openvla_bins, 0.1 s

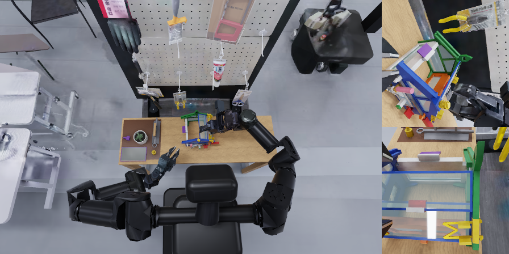R 86 27 1197, -50 31 81, 87 10 49, 75. L -87 134 1169, 48 -63 62, 85 50 -15, 17. Camera 1354, 0 -32 -95

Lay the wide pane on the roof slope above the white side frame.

135 125 119 128 128 128 182 116 127 126 122 121 139 140
